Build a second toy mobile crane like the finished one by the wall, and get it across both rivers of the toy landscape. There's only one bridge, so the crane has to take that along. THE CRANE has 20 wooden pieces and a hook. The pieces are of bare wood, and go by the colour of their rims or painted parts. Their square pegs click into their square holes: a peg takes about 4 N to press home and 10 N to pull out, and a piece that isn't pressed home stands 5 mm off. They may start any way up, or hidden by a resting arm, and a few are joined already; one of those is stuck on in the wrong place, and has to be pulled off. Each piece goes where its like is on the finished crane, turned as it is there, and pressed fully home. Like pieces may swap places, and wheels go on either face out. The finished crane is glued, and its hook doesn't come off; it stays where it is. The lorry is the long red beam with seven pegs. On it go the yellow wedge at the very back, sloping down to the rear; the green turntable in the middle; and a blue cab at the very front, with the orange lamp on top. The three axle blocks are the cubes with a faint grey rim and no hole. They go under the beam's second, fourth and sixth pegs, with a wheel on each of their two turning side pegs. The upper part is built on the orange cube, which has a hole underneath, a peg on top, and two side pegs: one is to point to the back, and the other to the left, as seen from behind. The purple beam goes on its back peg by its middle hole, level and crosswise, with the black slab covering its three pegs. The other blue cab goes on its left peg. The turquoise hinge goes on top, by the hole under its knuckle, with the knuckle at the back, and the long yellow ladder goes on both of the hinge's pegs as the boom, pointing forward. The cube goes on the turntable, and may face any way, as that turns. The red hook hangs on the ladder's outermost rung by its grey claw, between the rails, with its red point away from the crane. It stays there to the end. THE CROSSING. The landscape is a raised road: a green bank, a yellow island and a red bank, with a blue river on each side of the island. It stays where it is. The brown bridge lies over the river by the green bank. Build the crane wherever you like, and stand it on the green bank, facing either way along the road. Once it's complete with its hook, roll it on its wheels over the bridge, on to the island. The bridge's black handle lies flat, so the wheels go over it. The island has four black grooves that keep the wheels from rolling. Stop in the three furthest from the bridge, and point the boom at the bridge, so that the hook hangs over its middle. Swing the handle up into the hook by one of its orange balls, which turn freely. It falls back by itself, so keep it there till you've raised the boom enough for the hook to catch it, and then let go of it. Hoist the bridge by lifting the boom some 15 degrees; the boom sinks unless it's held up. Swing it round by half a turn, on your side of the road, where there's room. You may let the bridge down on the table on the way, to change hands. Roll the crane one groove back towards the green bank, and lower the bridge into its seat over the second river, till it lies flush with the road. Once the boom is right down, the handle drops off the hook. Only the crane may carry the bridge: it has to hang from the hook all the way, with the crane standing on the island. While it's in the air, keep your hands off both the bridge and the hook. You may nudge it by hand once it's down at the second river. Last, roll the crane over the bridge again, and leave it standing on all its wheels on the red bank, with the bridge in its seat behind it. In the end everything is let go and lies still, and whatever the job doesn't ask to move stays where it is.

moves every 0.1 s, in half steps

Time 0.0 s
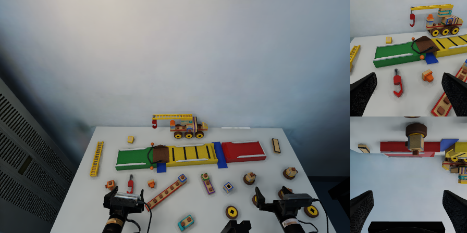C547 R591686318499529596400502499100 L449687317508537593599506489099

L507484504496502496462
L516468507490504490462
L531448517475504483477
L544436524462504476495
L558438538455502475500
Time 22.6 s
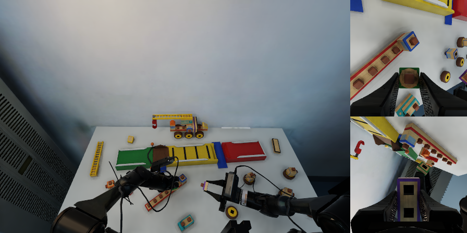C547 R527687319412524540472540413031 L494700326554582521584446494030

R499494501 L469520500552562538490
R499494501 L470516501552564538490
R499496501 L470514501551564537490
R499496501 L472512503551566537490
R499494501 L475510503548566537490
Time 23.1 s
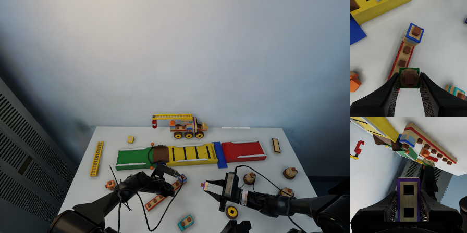C547 R527687319412524540472540413031 L488705325543586527579478443030

R499494501 L479514504543556531490
R499496501 L483518503534546525490
R499496501 L490518504523528517490
R499494501 L497514506513512507490
R499494501 L499508504
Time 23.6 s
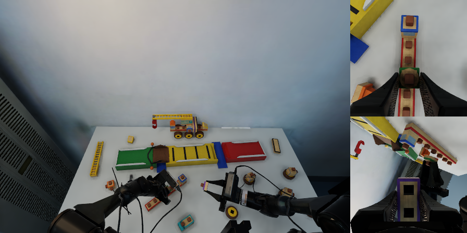C547 R527687319412524540472540413031 L485709325539586532564500423030

R499496501 L500504503
R499496501
R499494501
R499494501
R499496501
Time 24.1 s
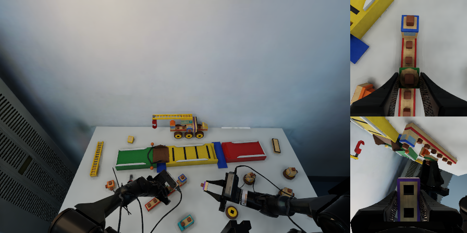C547 R527687319412524540472540413031 L485709325539586533564501423030

R499496501
R499494501
R499496501
R499496501
R499496501
R499494501
R499494501
R499496501
R499496501
R499494501
R499494501
R499496501
R499496501
R499494501
R499494501
R499496501
R499496501
R499494501
R499494501
R499496501 L499506501499504501490
R499496501 L497510500497506500490
R499494501 L497510500499506499490
R499494501 L499508499
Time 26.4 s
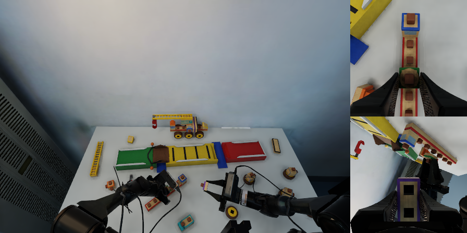C547 R527687319412524540472540413031 L485710326539586533563501422030

R499496501 L500506497
R499496501
R499496501
R499496501
R499496501
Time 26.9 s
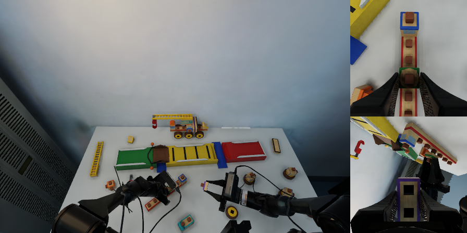C547 R527687319412524540472540413031 L485711325540586532562501421030

R499496501
R499496501
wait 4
L501502496
hold
hold
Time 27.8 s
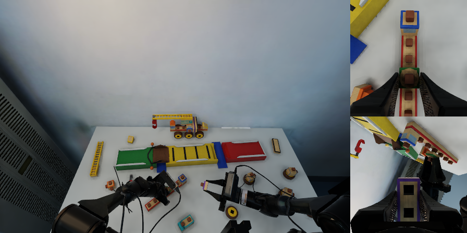C547 R526686320412524540472541413031 L485711325540586532562500422030

hold
hold
L500506497499502501490
L499512496
L499510496
L497510494497500503490
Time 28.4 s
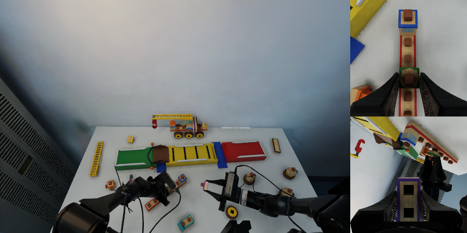C547 R526686320411523540471541413031 L485712325540586531561500421030

L493514490496500504490
L491516489494500506490
L491520486494502506490
L490524484494502506490
L491524486494502506490
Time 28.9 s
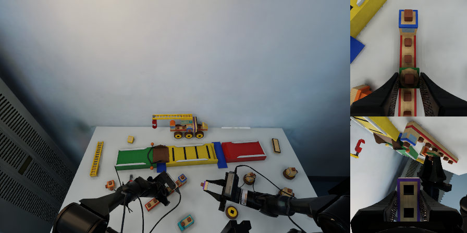C547 R526686320411523540471541413031 L485712325541586531561500421030

L491522486494502506490
L490520487494500506490
L490520487494500506490
L490520487494500506490
L490520487494500506490
L490520487494500506490
L490520487493500504490
L493514490496500504490
L496508493497500503490
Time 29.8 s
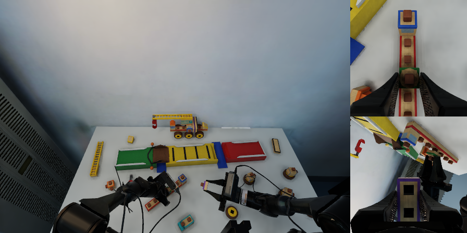C547 R526686320411523540471541413031 L485712325541586531561500420030

L497502497499500501490
L499496501500500500490
L500494500
L500488500
L500490500
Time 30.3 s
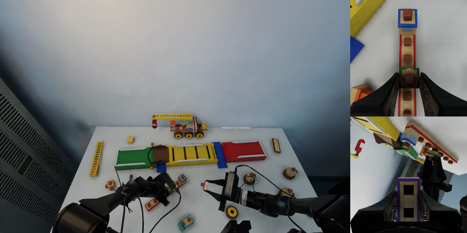C547 R526686320411523540471541413031 L485712324540586530561500421030

L501490501
L500494506503498500490
L500496508
L500498508
L497500508
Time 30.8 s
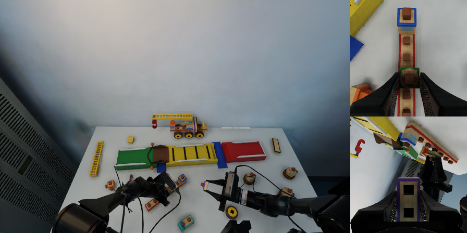C547 R526686320412524540471541413031 L485712324540586530561499421030

L497500508
L496500507
L496500507
L497500506
L497500506
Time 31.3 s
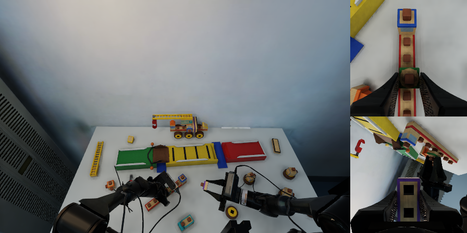C547 R526686320412524540471541413031 L485712324541586530561499421030

L497500506
L497500506
L497500506
L497500506
L496500504
L496500504
L497500506
L497500506
L496500504
L496500504
L497500506
L497500506
L497500506
L497500506
L496500504
L496500504
L496500504
L497500503
L497500503
L497500503
L497500506
L497498506501498501490
L496498507
L496496507
L496496507
L497498506
L499498507
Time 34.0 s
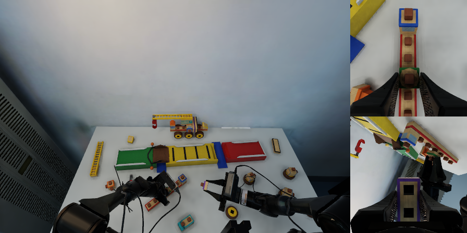C547 R526686320412524540471541413031 L485712325540586530561499421030

L499496507
L499496507
L499496507
L499496507
L499498507
L500496506
L501496504
L501498504
L501498504
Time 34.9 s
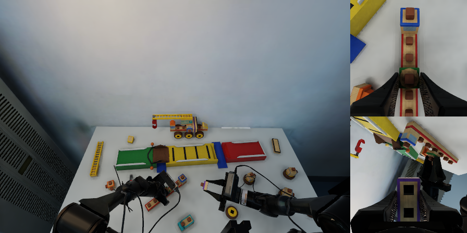C547 R526686320412524540471541413031 L484712325540587531561500421030

L501496504
L501496504
L501496504
L503496503
L503498503
L503498503
L503498503
L503498503
L503498503
L503498503
L503498503
L503498503
L503496503
L501496504
L501496504
L501498504
L503498503
hold
L503498503
L500498503
hold
L501496501
L501496501
L501496501
L501496501
L501496501
L501496501
L501496501
L501498501
L501498501
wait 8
L500504500499498501490
L499508496
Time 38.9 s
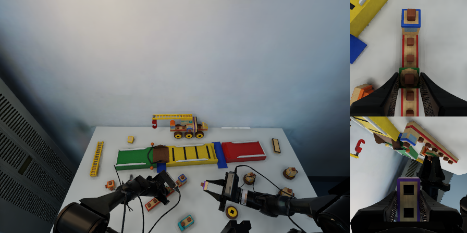C547 R526686320412524540471541413031 L484712326539586531562500421030

L497512492497500503490
L494516486494502503490
L494518483493502504490
L493522482493502504490
L493526479492502503490
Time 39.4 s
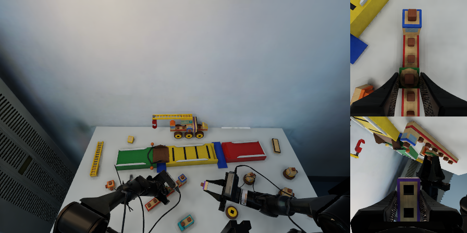C547 R526686320412524540471541413031 L485712326539586532562501421030

L494524480492502503490
L491524480490502504490
L491524480490500504490
L490524479490500504490
L490524479490500504490
L490524479490500504490
L490524479490500504490
L493524479490500504490
L494518483493500504490
L494512489494500503490
